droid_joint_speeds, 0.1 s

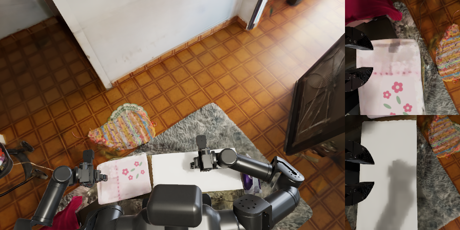R joints -38 -56 65 -129 -139 25 -83, 269 -128 209, 5 9 -99, 3 -100 -8, 37. L joints 30 66 18 -110 125 69 59, 229 416 173, 1 0 -100, 11 -99 0, 37. Camera 68 -5 1410, 40 0 -92, -5 -100 -2

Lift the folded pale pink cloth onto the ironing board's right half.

[-0.04, 0.33, 0.21, 0.17, 0.21, -0.14, 0.09, 0.66, -0.10, -0.08, -0.08, 0.12, -0.31, 0.09, -0.25, 0.66]
